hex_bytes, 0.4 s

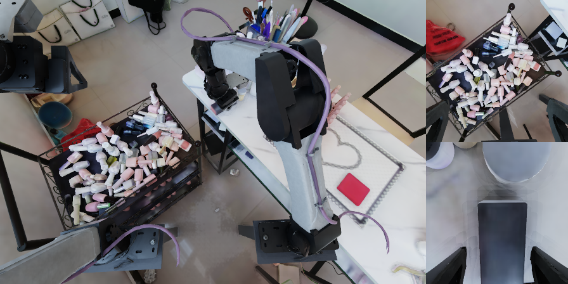R 53 530 401, 22 97 14, 57 -1 -82, 58. L -275 249 223, 0 90 44, 100 -1 3, 90. Camera 665, 3 91 41, 100 -3 0

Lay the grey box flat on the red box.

7FF7FF8067FE7FB8075B7800800800800800800000
